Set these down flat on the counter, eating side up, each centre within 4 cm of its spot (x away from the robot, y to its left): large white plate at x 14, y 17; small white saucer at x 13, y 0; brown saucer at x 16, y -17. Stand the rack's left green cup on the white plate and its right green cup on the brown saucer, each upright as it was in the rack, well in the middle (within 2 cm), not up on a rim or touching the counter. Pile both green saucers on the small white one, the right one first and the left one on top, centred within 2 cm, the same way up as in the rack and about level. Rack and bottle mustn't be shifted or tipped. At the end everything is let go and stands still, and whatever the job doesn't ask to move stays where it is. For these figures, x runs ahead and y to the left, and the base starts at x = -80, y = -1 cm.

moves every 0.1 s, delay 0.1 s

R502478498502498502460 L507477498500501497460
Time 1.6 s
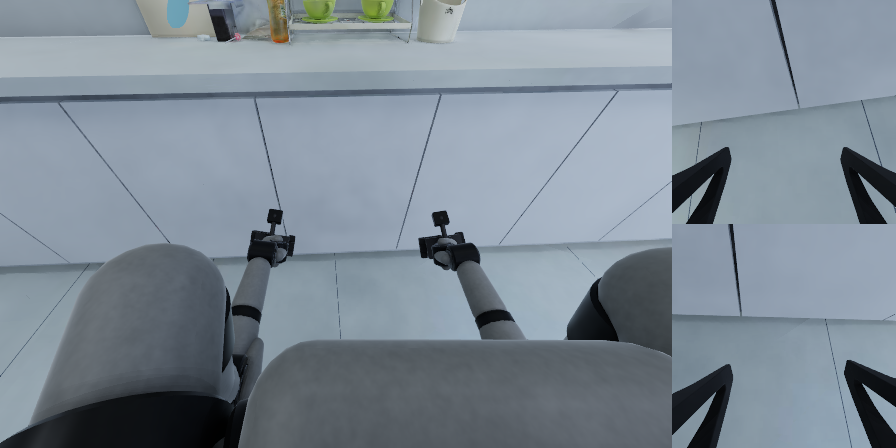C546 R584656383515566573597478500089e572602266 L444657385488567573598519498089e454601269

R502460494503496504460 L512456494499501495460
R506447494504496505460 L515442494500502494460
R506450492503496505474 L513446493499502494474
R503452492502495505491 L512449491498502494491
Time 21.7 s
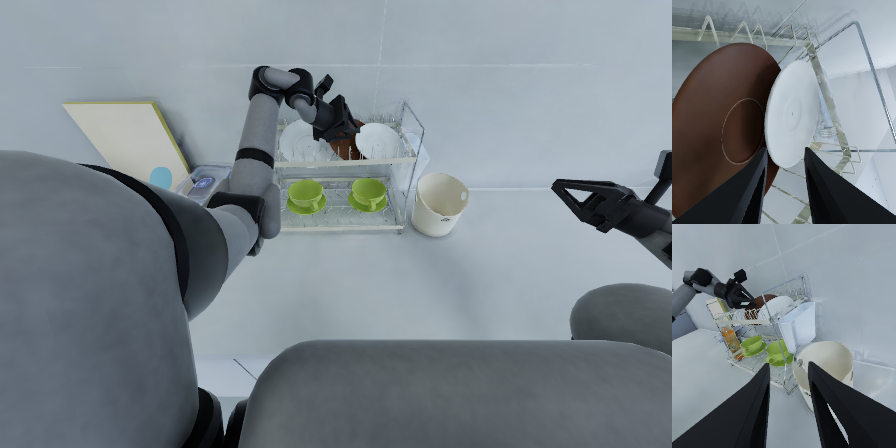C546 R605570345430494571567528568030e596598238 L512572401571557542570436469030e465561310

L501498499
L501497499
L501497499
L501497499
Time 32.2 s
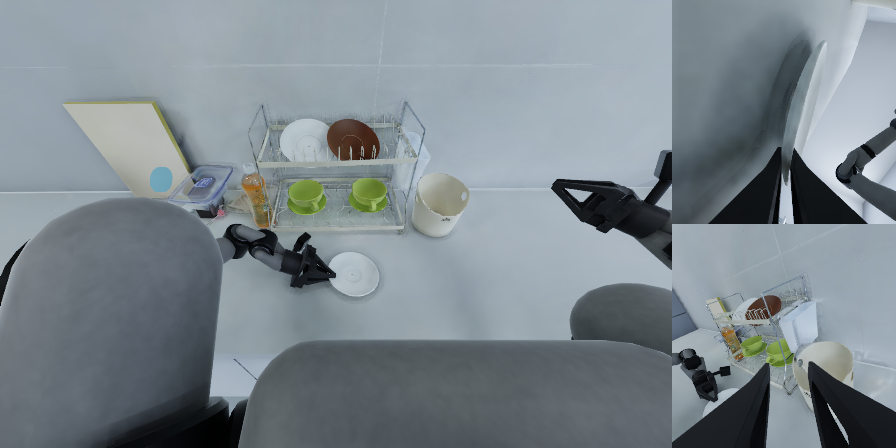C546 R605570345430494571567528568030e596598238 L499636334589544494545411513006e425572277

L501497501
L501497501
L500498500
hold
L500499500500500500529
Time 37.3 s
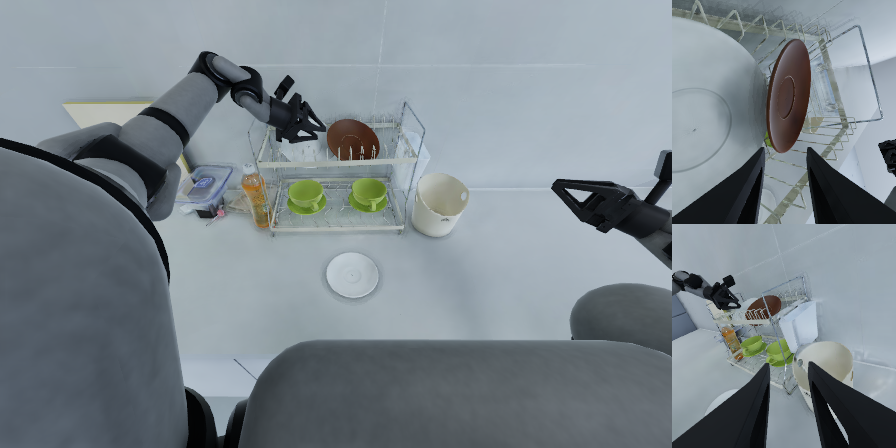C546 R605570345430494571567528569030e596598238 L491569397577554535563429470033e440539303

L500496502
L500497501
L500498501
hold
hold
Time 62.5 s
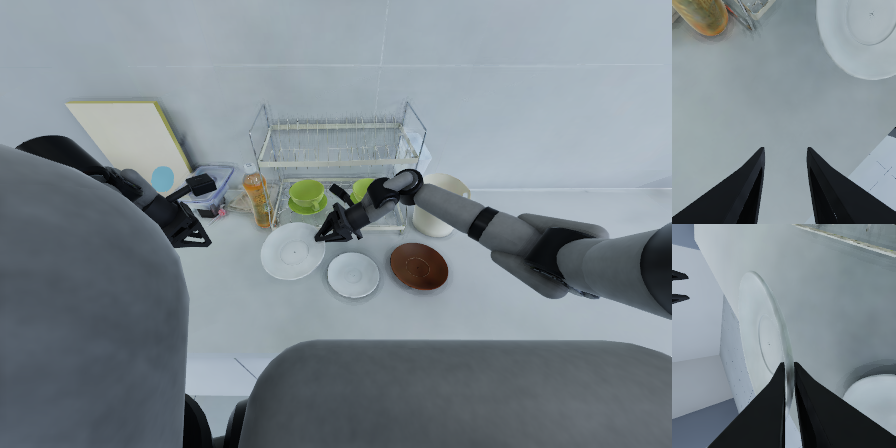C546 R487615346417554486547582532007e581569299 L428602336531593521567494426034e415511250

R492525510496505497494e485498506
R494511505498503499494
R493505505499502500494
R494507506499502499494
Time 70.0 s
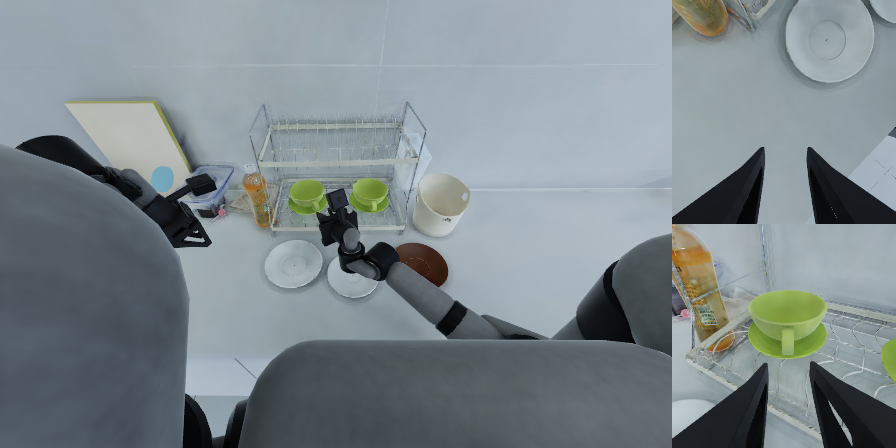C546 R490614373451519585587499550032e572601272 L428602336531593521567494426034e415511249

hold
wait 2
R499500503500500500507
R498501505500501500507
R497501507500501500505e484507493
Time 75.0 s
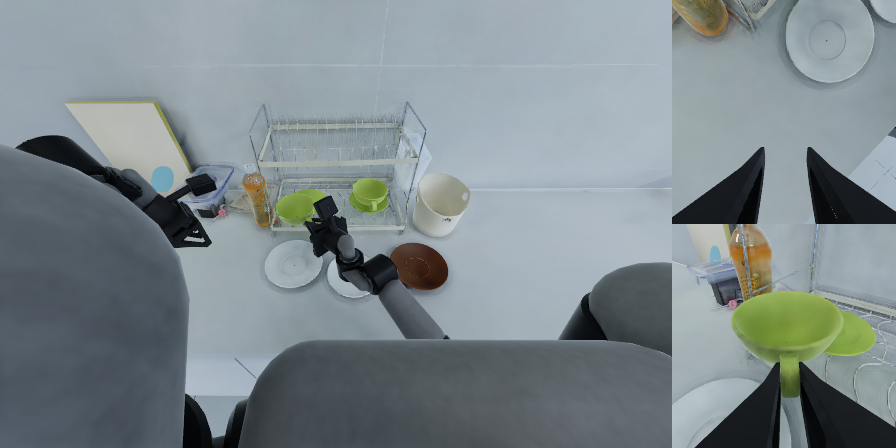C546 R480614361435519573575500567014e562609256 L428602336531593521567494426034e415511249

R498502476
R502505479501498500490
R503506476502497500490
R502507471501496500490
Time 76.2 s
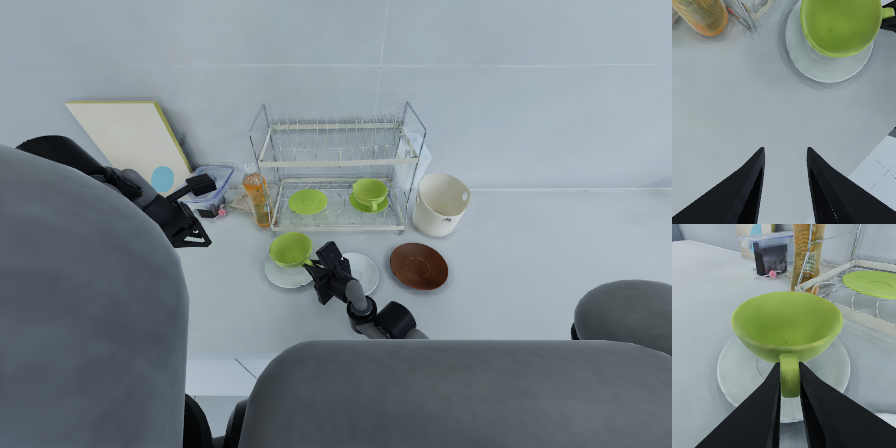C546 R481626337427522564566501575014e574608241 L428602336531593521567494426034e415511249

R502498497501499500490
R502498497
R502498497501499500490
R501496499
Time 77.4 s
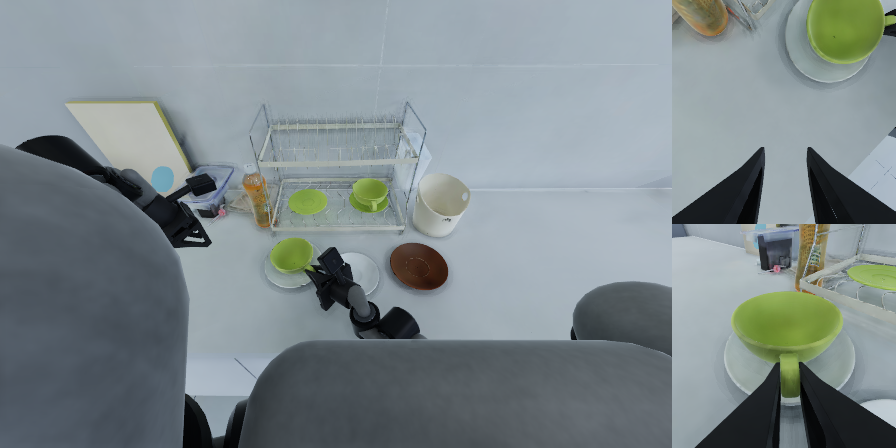C546 R482628334426523563565500576014e576608240 L428602336531593521567494426034e415511249

R500497501
R500497501
R500497501
R500498501
R500498501
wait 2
R500501501
R499504502501500501490
R499506501
R499508500500499501490
R498506501
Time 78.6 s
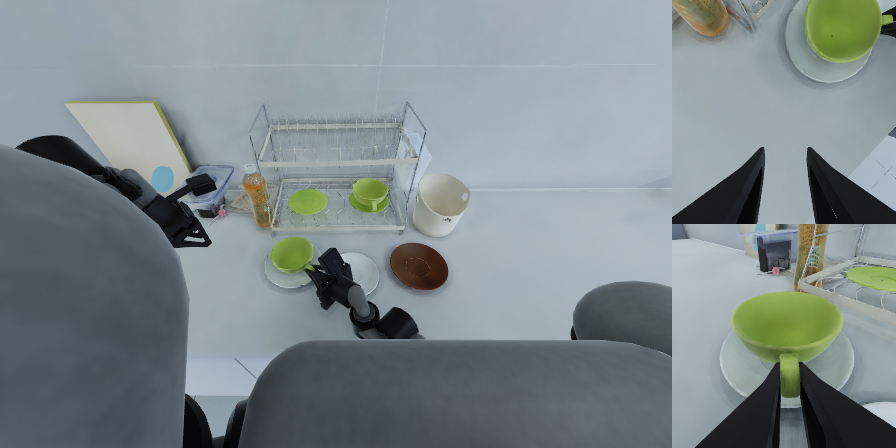C546 R482629335426521563565500576014e575608240 L428602336531593521567494426034e415511249

R498506500
R498505500500500501490
R498506500
R499509500
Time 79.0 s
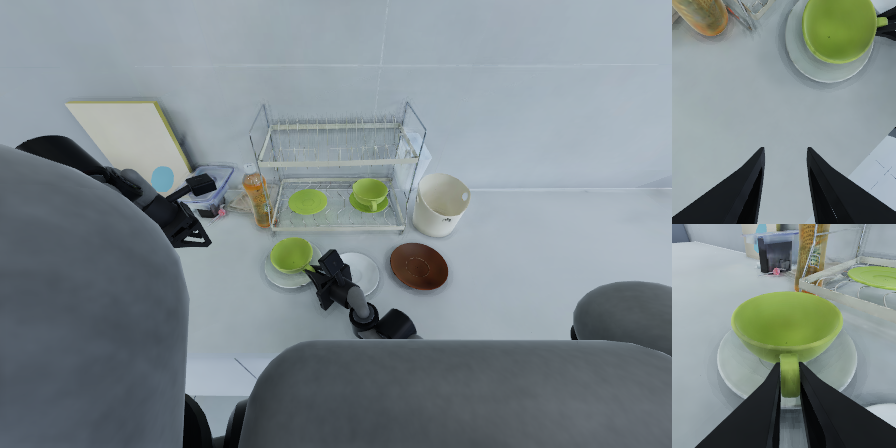C546 R481630336425519563565500576014e575608240 L428602336531593521567494426034e415511249

R499509499
R499508498
R500509498
R500508498
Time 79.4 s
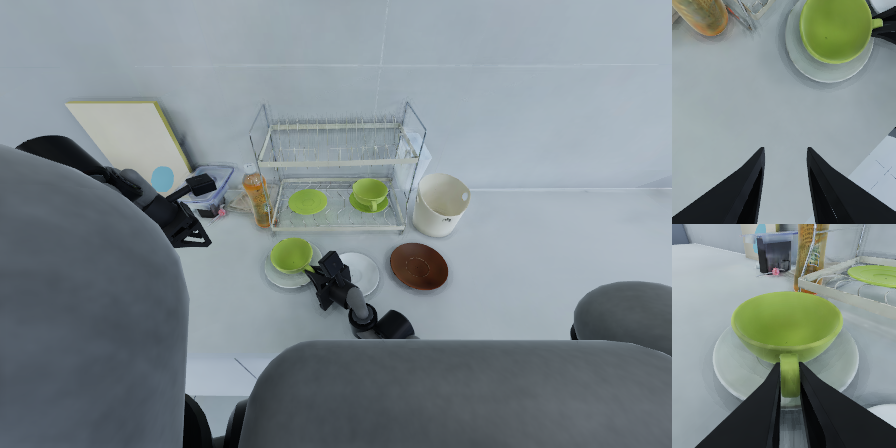C546 R481632337425518564565500576014e574609241 L428602336531593521567494426034e415511249

R500506497
R500506497
R500506497
R500506497
R500506497
R500505498
R500505498
R501504498
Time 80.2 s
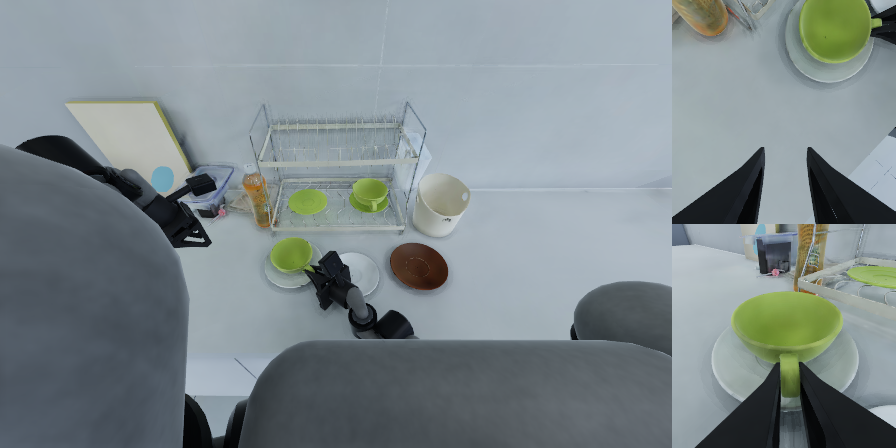C546 R481632337425518564565500576014e573609241 L428602336531593521567494426034e415511249

R501502499
hold
R500501499500500500527
R500501499500500500527
R500500500500500500523
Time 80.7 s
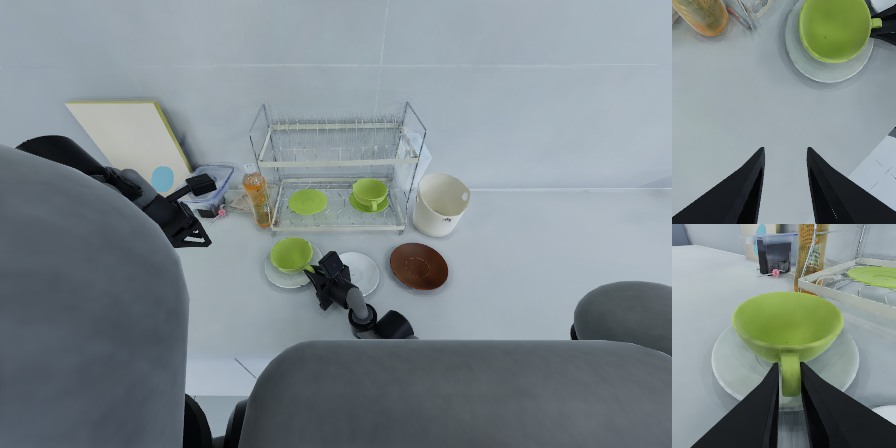C546 R481632337425517564565499576025e573609241 L428602336531593521567494426034e415511249

R501498501500500500505
R501498500
R500498500
R500498500
R506492495
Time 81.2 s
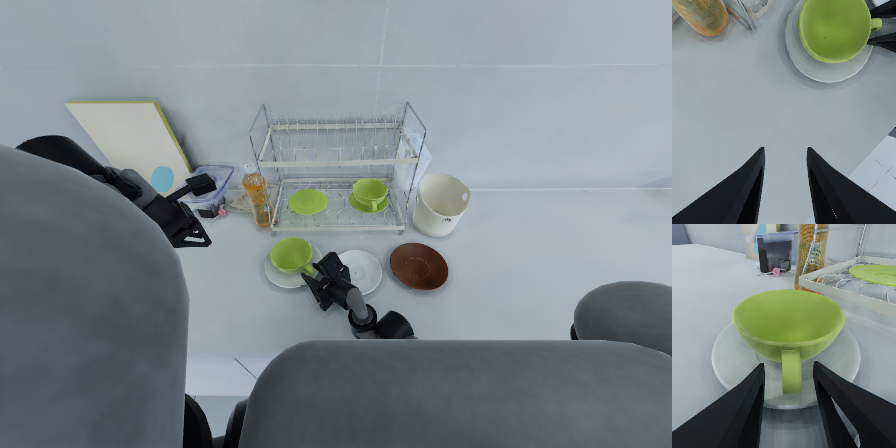C546 R481632337425518564564499576038e574608240 L428602336531593521567494426034e415511249

R513486490
R518479495500503500500
R519474502499506500500
R521474515500510500500
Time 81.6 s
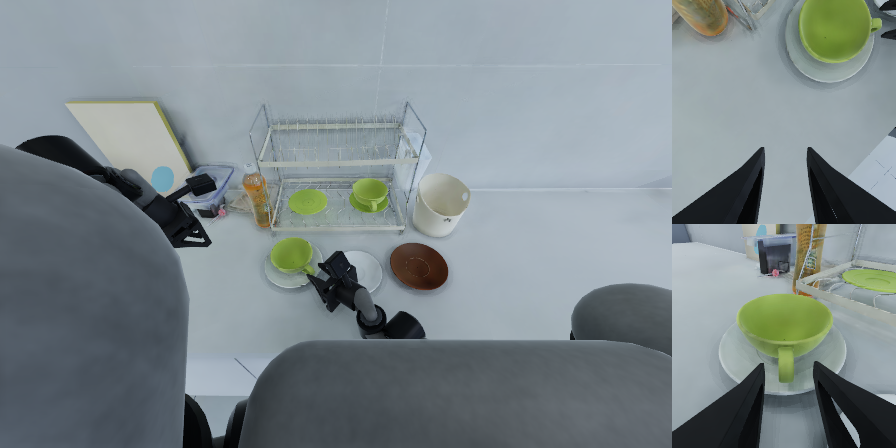C546 R486627335426519564565499576038e578607238 L428602336531593521567494426034e415511249

R522479524500513500500
R521486526499513499500
R520486527499513500500
R522486529500513501500
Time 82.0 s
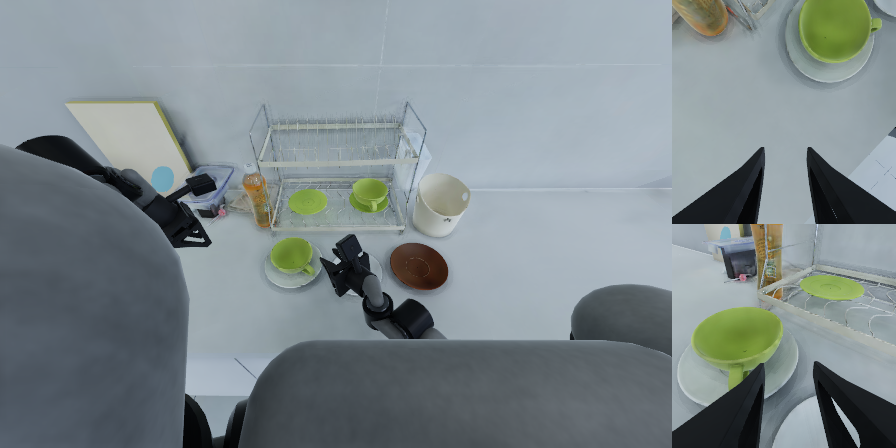C546 R495622343437522575576497564038e577608238 L428602336531593521567494426034e415511249

R524489530500514501500
R515491520500509501500
R515491519500508501500
R522492523499511501500
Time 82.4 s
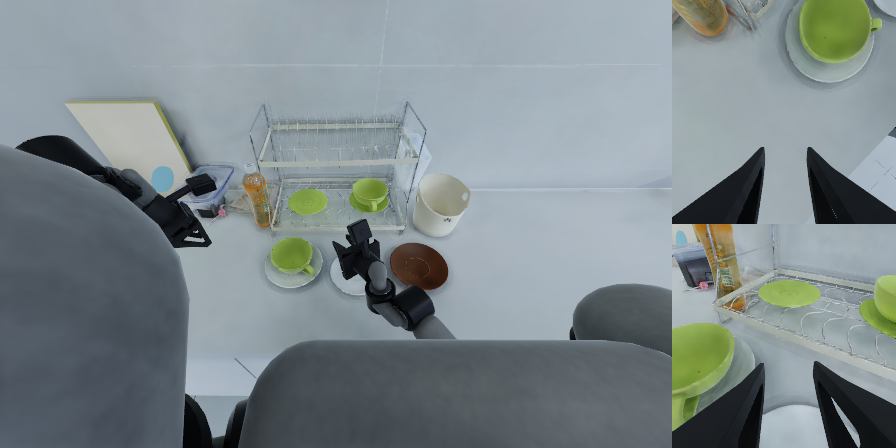C546 R503619352449522583585498553038e573609240 L428602336531593521567494426034e415511249

R528491528499513501500
R516492519500508502500
R518494518500509501500e479504500
R523495520499511501500e474505499
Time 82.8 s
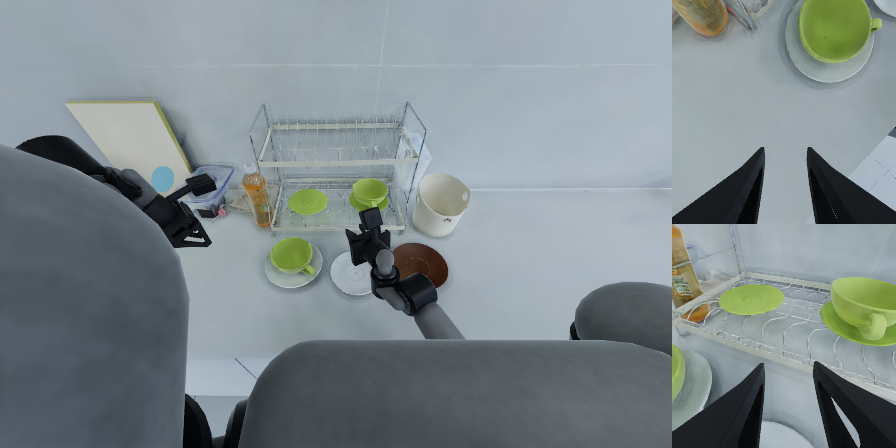C546 R512617361461523589591497541038e570610242 L428602336531593521567494426034e415511249

R526493522499512502500
R516494514499508502500
R514495512499508501500
R514495511500508501500e480501501
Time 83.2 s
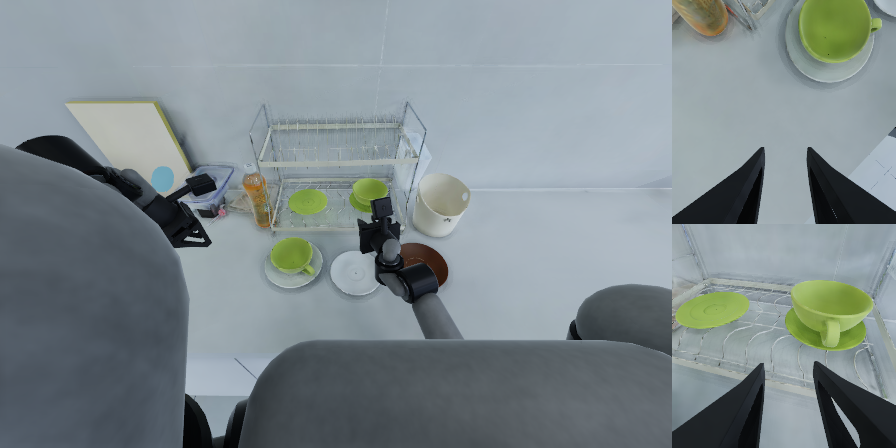C546 R520616368473525593596499528038e562612244 L428602336531593521567494426034e415511249

R514495510500507501500e478501500
R510495508500506501500
R506498505499504501500
R507497505500504501500
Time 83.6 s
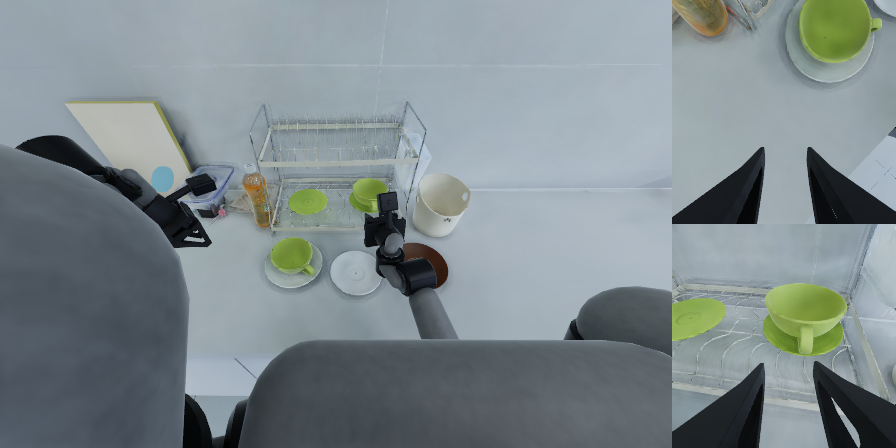C546 R525615371481525595598499520038e556612244 L428602336531593521567494426034e415511249

R507497505500504500500e485499500
R506496505500504500500e483499499
R506497504500504501500
R504497503
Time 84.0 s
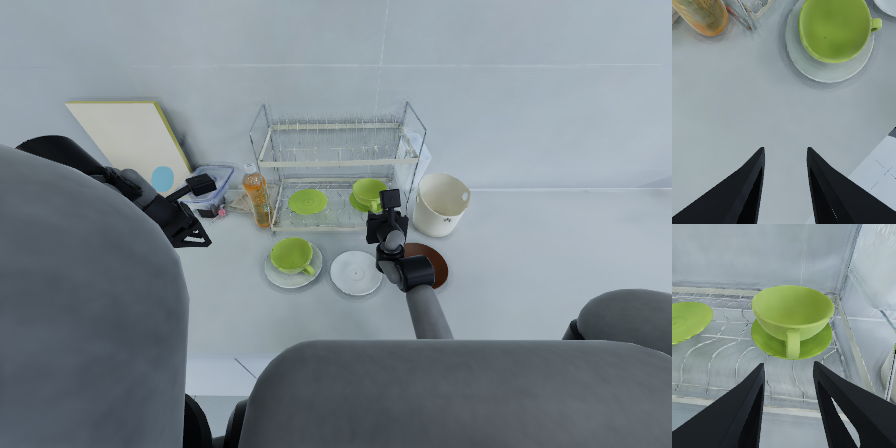C546 R528615373486525596599499515038e553613245 L428602336531593521567494426034e415511249

R502498502
R501498501
R501498501
R500497501
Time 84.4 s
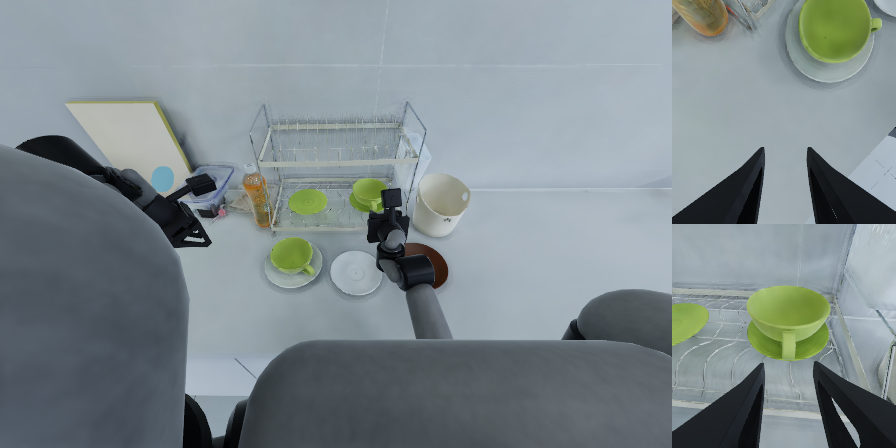C546 R529615374487525596599499514038e552613245 L428602336531593521567494426034e415511249

R500497500
R500497500
R500498500
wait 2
R499500503
R499501505
R499502507501500500500
R501501508
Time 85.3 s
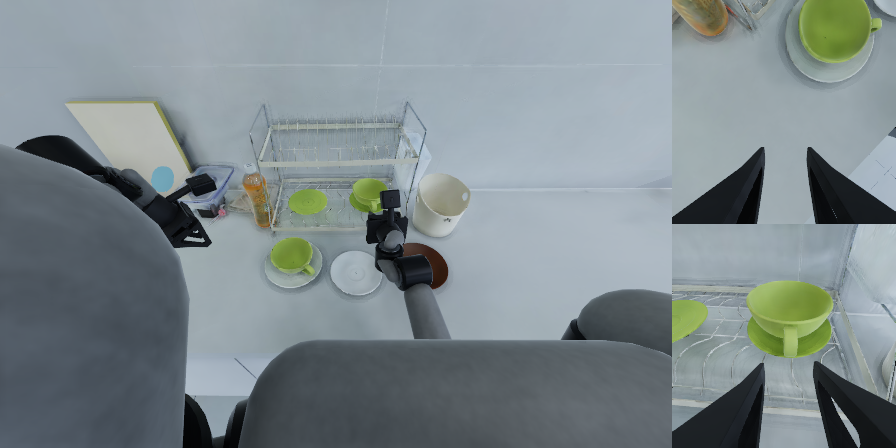C546 R528617374487526596599500514038e551612246 L428602336531593521567494426034e415511249

R501499506
R500498506
R500499507
R500499506e501498506 Le500499500
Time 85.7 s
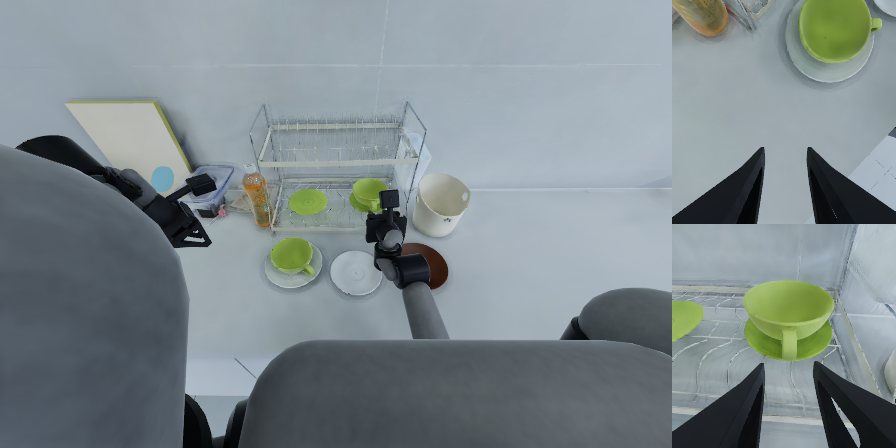C546 R528618376487526596599499513038e550612247 L428602336531593521567494426034e415511249

R500498506501501501500
R499499507
R499500506
R501499506
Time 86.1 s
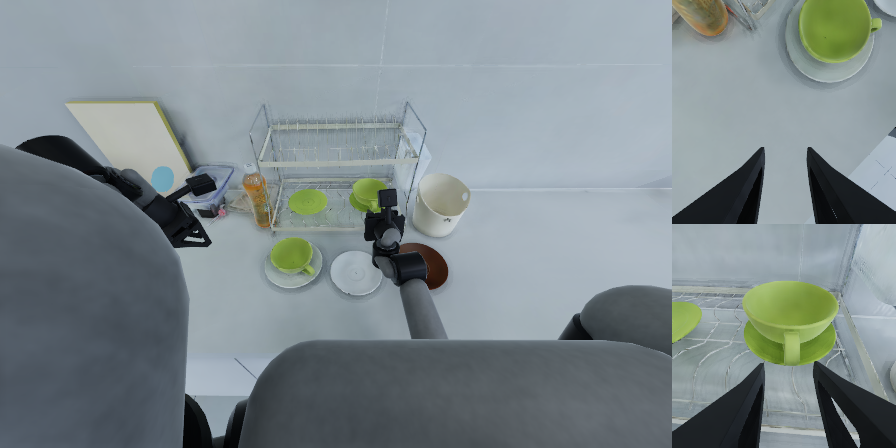C546 R528619378487525596599499513038e550612249 L428602336531593521567494426034e415511249

R501498507
R500499508501500500500
R499498506e503498506 Le500499500
R500499506
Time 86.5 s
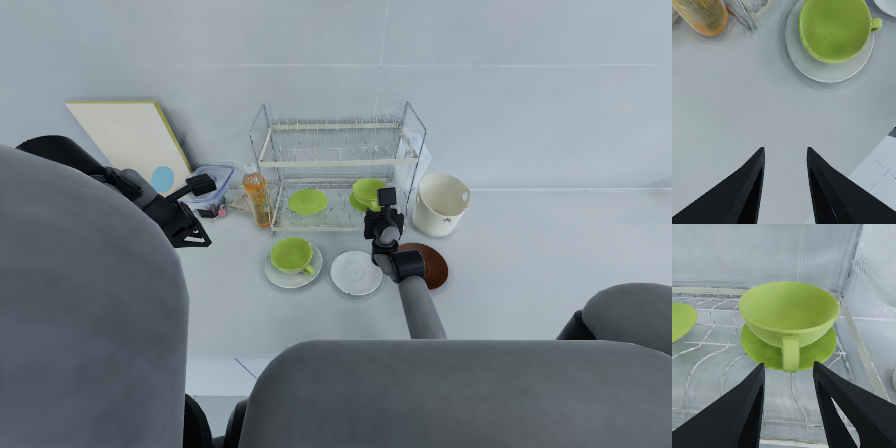C546 R528619380488525596599499513038e550612251 L428602336531593521567494426034e415511249

R501499504
R501500505
R500500507
R500499509
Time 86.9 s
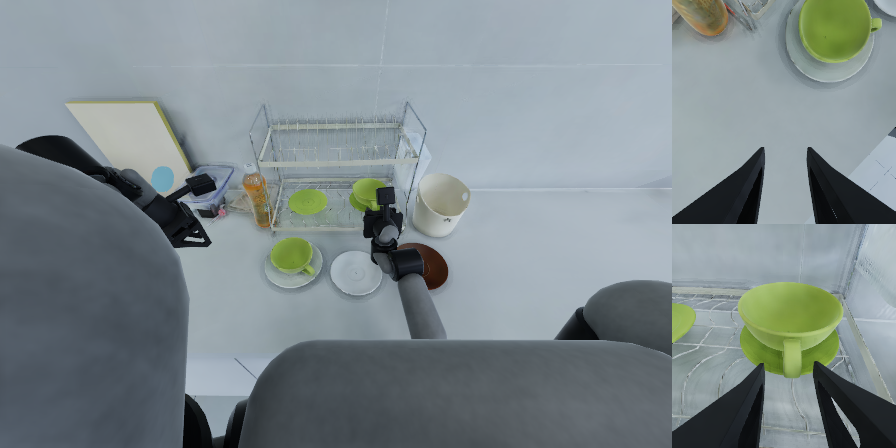C546 R528620382488525596599498513038e550612252 L428602336531593521567494426034e415511249

R499497509
R499497506
R500498503
R501498501
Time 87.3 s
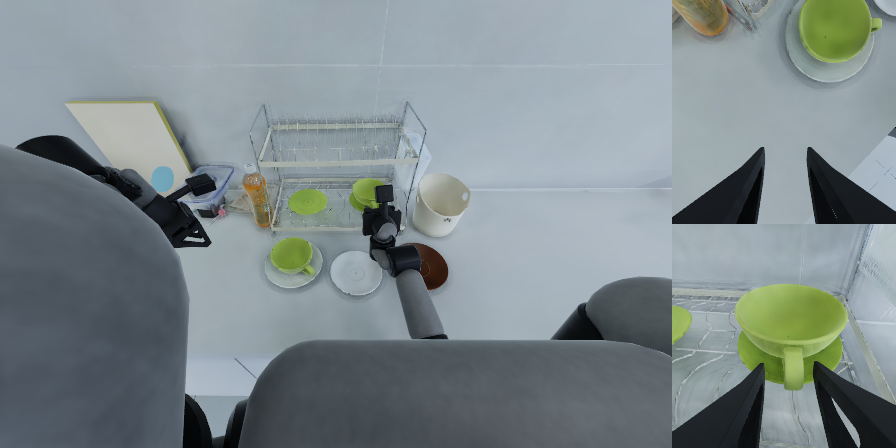C546 R527620384488525596599498513038e549611255 L427602336531593521567494426034e415511249

R500498501
R500498501
R500498501
R501498501
R501498501
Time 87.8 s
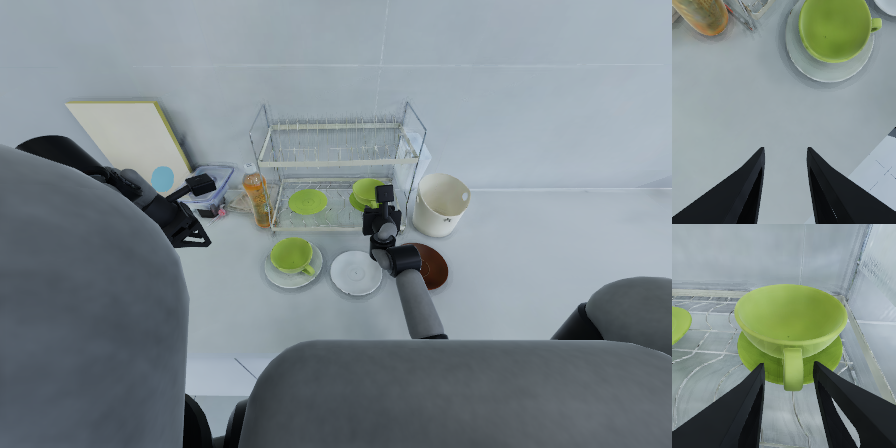C546 R527620385488525596599499513038e549611255 L427602336531593521567494426034e415511249

hold
hold
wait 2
R500499500501501500461
R500499500501501500461
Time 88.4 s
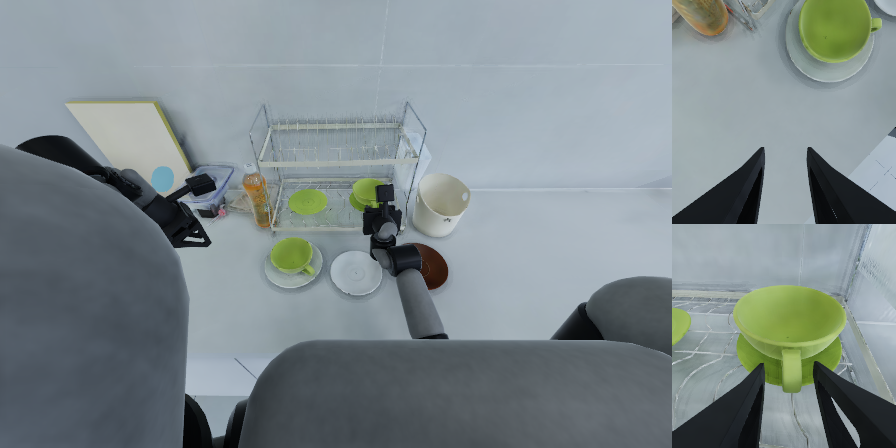C546 R527620385488524596599499513031e550611255 L427602336531593521567494426034e415511249

R500500499500500500475
R500499499500500500488
R500499499500500500488
R500499500500500500488
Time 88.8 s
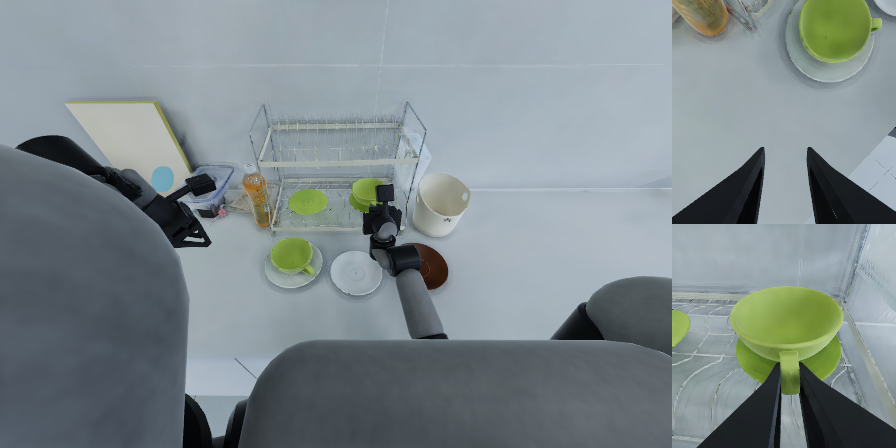C546 R528620385488524596599499512013e550611255 L427602336531593521567494426034e415511249

R501490498500497500490
R503482495501495499490
R508481488502488499490
R512485483503483499490
R516491479503481498490
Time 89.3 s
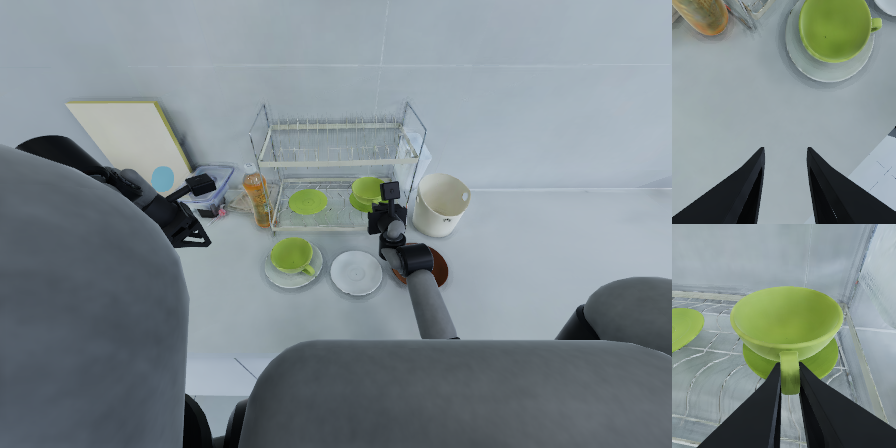C546 R530616382478524595597499523013e555612252 L427602336531593521567494426034e415511249

R512493477502480498490
R511493476502479499490
R513491476503480499490
R514494473502480499490
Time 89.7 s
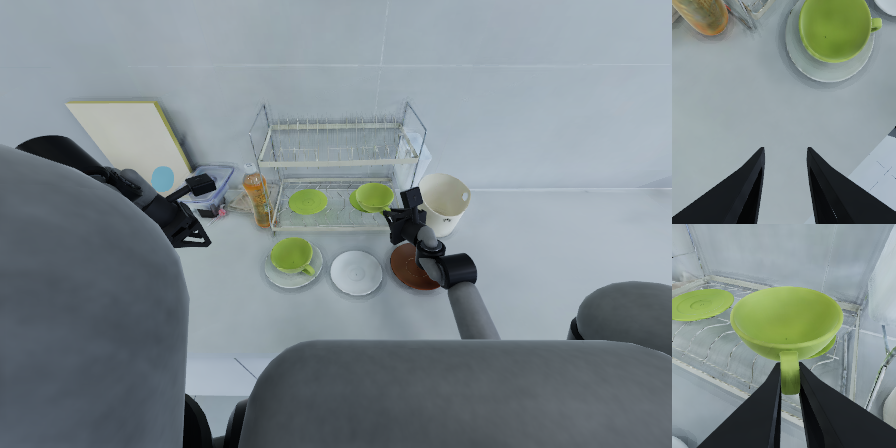C546 R536615373454523586587497548013e569611244 L427602336531593521567494426034e415511249

R513496469502479500490
R515497468502481500490
R515499467501483500490
R511499472501486500490
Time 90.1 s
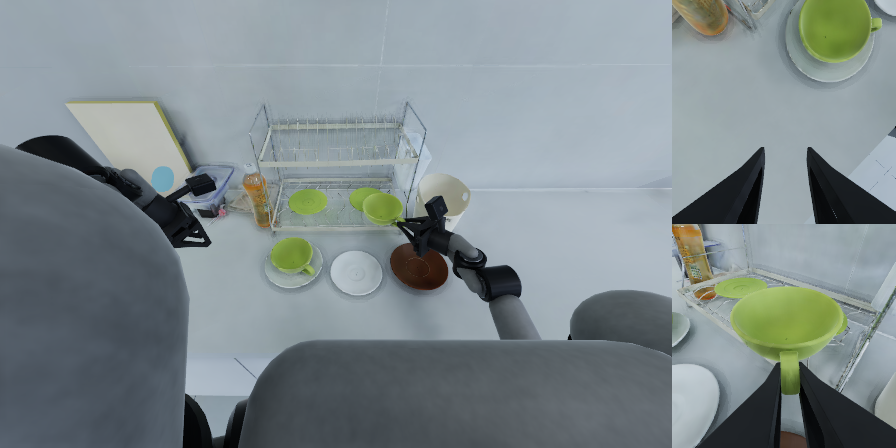C546 R543615361433522571572496569013e579608237 L427602336531593521567494426034e415511249

R513502474501489500490
R517504473501491501490
R522509472500492500490e514489481
R512506481500494500490e512491488
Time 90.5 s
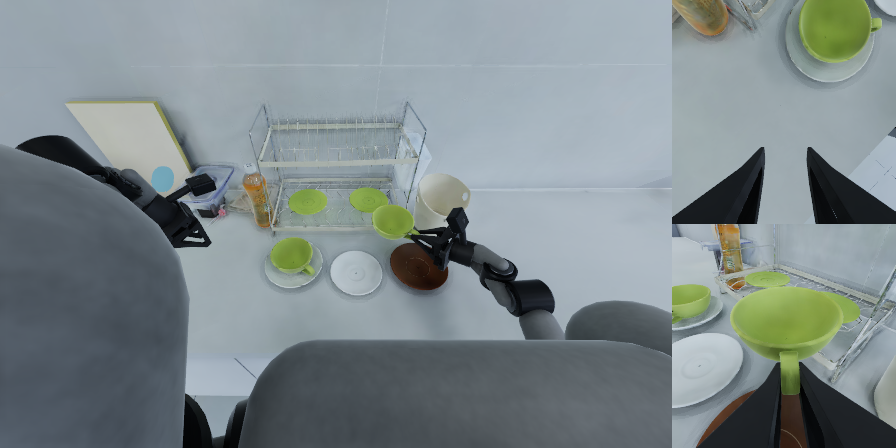C546 R550617351424521561561495579013e584606231 L427602336531593521567494426034e415511249

R513509483499496500490
R518507482
R523511480
R514509484500498501490
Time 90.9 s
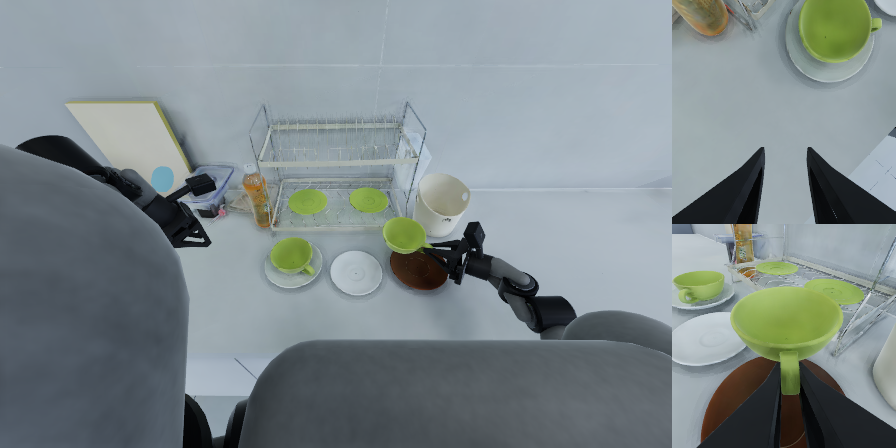C546 R558621344421522558558495581013e587603225 L427602336531593521567494426034e415511249

R511507487
R511505490501499500490
R513502493
R509503492
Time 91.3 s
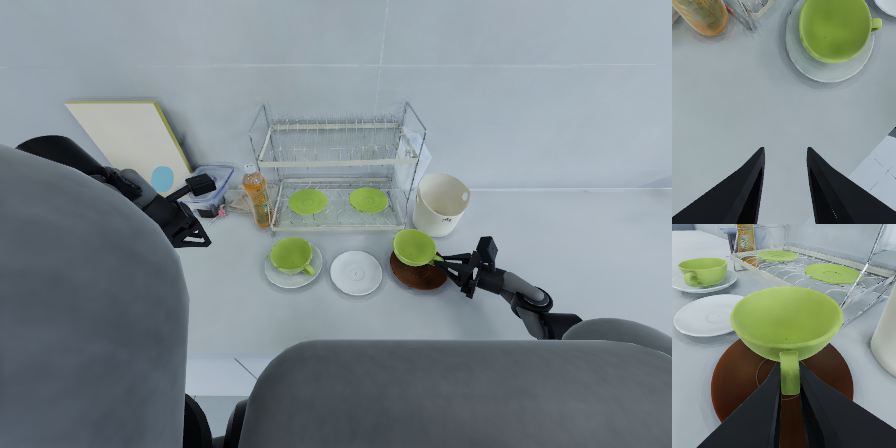C546 R563626339421523557558496581013e586603222 L427602336531593521567494426034e415511249

R507502493500500501490
R506500495
R505498496
R505498496
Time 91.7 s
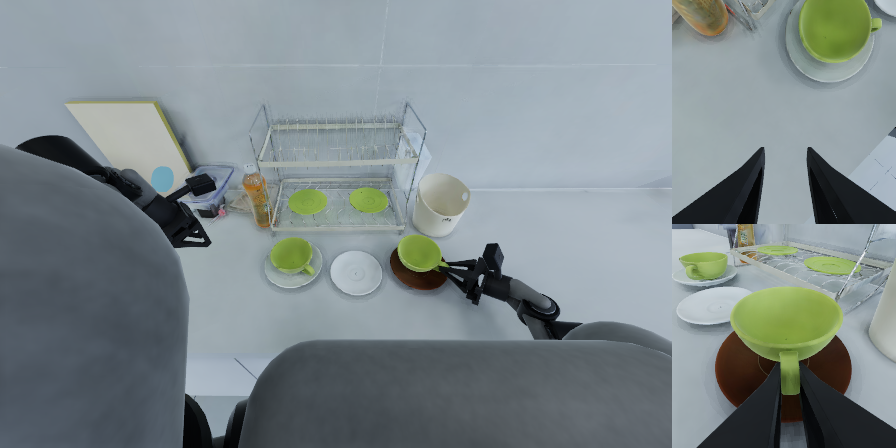C546 R566629336422523558558497581013e586602220 L427602336531593521567494426034e415511249

R505499496
R504499496
R503498498
R501496500
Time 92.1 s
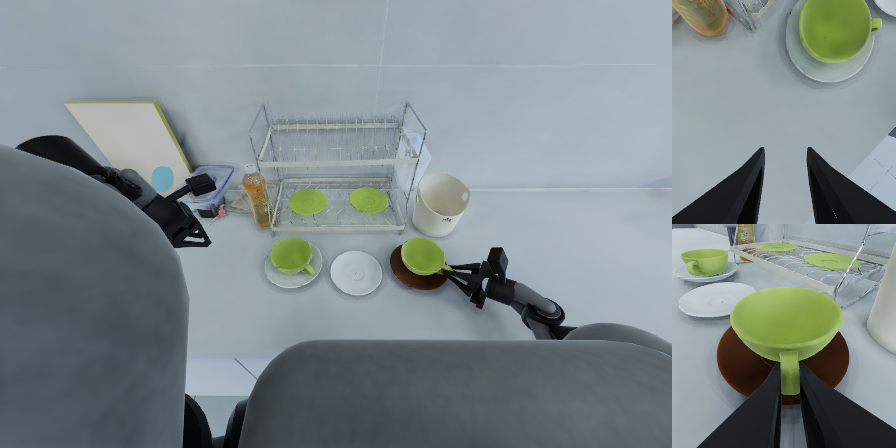C546 R569630335422523558559497581013e586602219 L427602336531593521567494426034e415511249

R499495500
R499494500
R499494500
R499494500
R499496500
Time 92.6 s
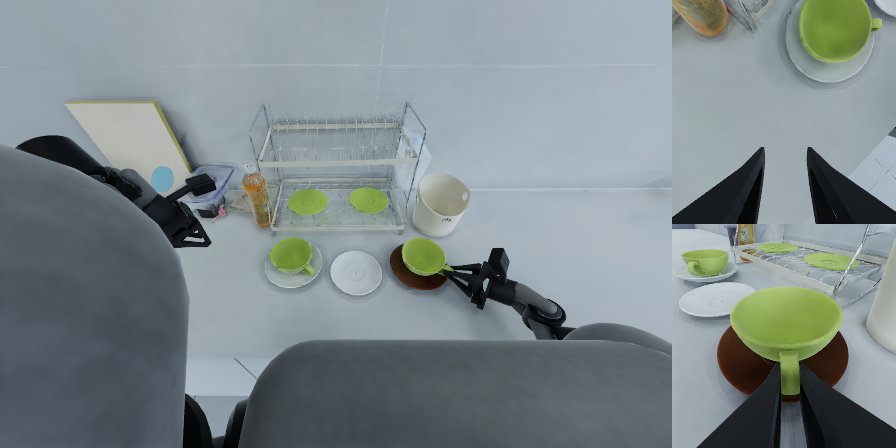C546 R569630335421523558558497581013e586602219 L427602336531593521567494426034e415511249

R499496501
R499497501
R499497500
R500498500
hold
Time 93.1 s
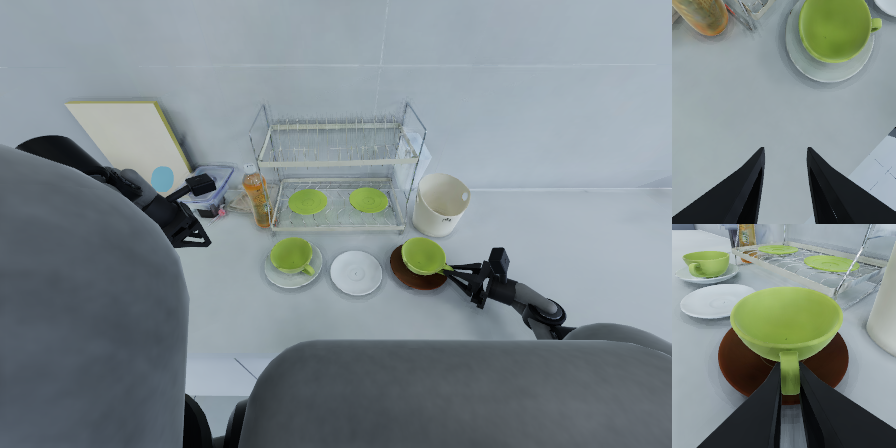C546 R569629335421522557558496581013e586602219 L427602336531593521567494426034e415511249

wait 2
R501502501499501500490
R501505501498501501490
R501506501497501501490
R502506501497501500490
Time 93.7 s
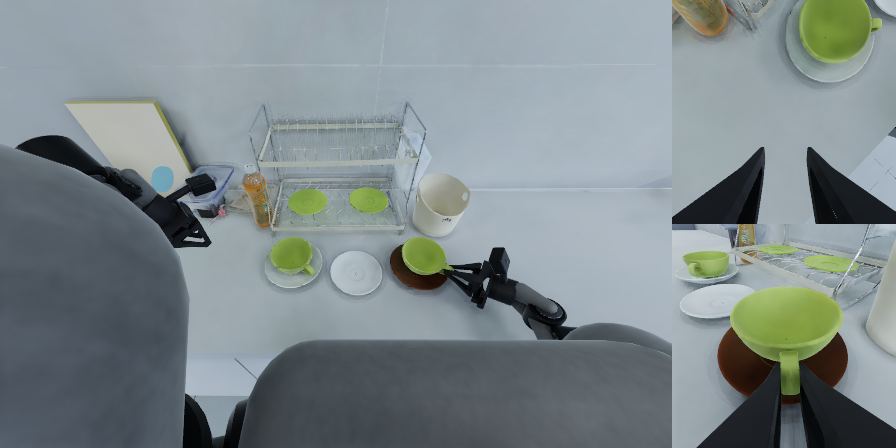C546 R569630335421522558558497581013e586602219 L427602336531593521567494426034e415511249

R500507500497501501490
R500508500
R500508500
R500508501
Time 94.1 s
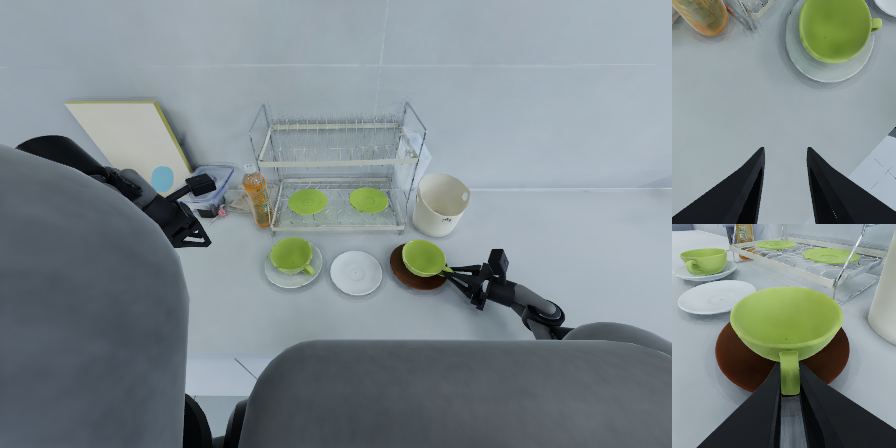C546 R569632335421523557559499581013e586602220 L427602336531593521567494426034e415511249

R500508501
R501507500
R501507499e494502500
R501507498e494502499
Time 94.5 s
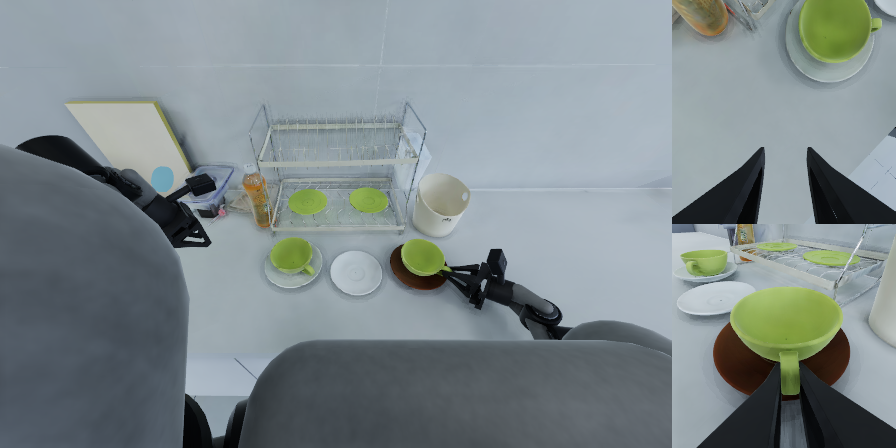C546 R569632336421522557558499581013e586602221 L427602336531593521567494426034e415511249

R501507498
R501507498
R501507498
R502506498
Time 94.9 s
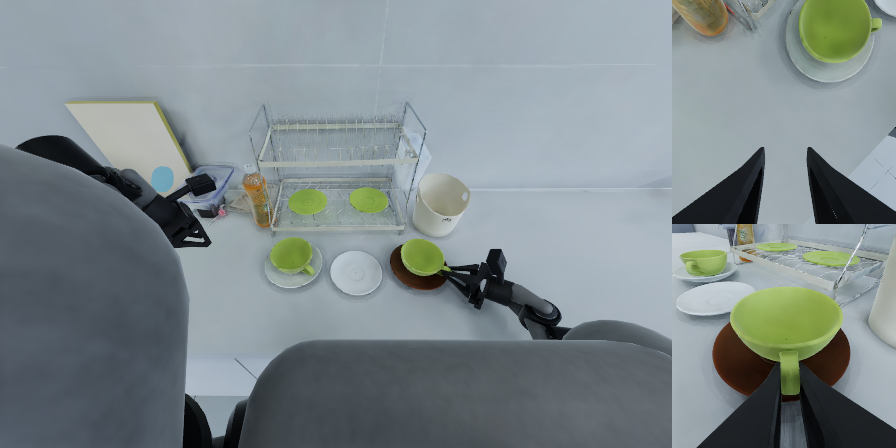C546 R569632336421522557558498581013e585603221 L427602336531593521567494426034e415511249

R500500500500500500490
R500500500
hold
hold
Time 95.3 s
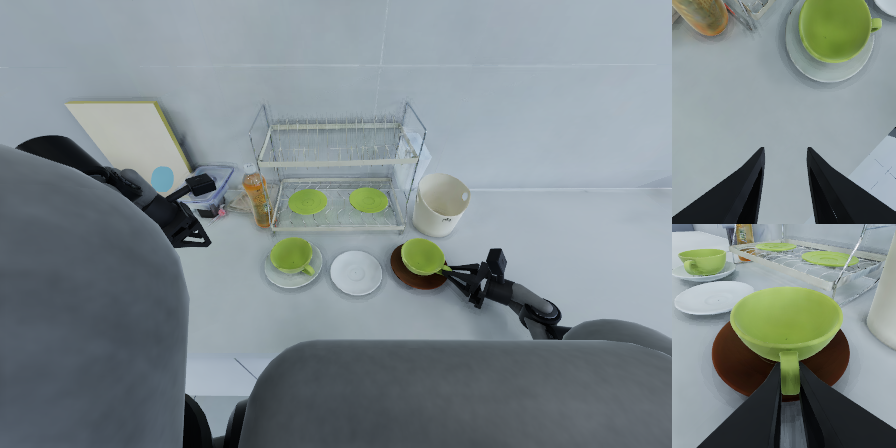C546 R569632336421522558558498581013e585603221 L427602336531593521567494426034e415511249

hold
hold
R500500500499500500528
R500500500499500500528
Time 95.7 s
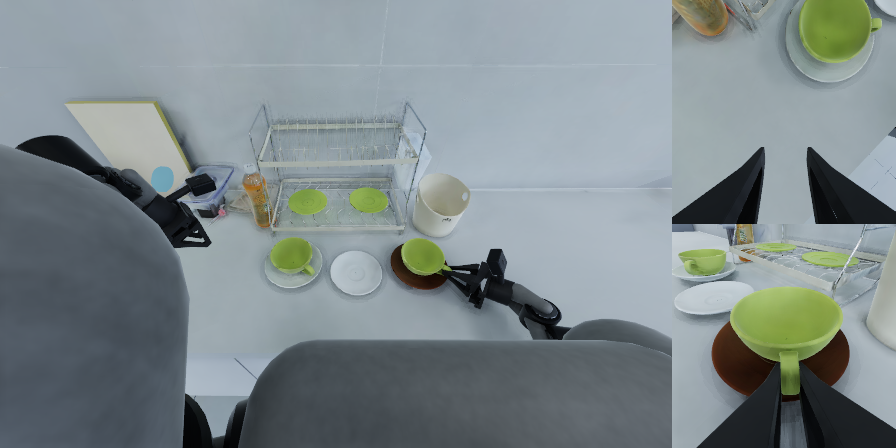C546 R569632336421521558558497581014e585603221 L427602336531593521567494426034e415511249

R499500500500500500524
R499497500500500500505
R499497500
R500497501
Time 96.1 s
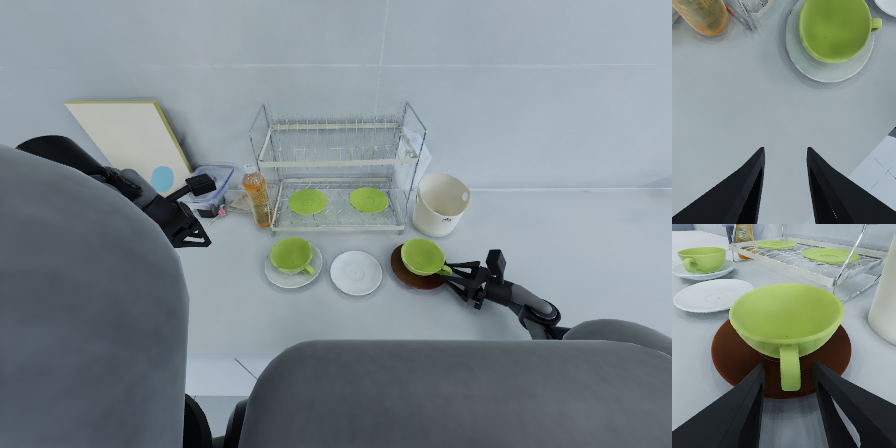C546 R569633336421522557559498581038e585603221 L427602336531593521567494426034e415511249

R500497500
R506492496
R512487491
R509478495500498497500
